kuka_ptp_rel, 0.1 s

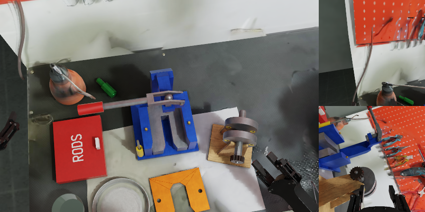R joints -48 11 27 -118 -52 -55 -9, 300 -231 154, 83 53 16, 4 -34 94, 49. L joints 7 13 -31 -127 -7 48 -43, 465 319 226, 93 -27 -25, -27 -96 1, 70. Camera 170 21 918, 36 -6 -93, -15 -99 0

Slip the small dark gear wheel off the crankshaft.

R: PTP_REL {A1 0.39, A2 0.91, A3 -1.39, A4 1.63, A5 -10.78, A6 0.80, A7 -9.73}
R: GRIP(48.3)
